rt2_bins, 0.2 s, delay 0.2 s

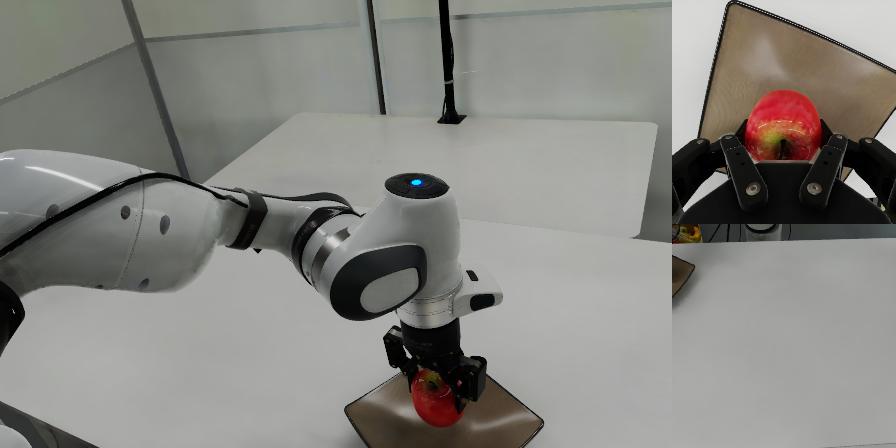R 510 -299 90, 0 2 -100, 0 -100 -2, 70. Camera 49 -609 744, 62 58 -52, 59 -79 -18

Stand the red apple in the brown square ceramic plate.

0 128 128 124 128 128 128 171
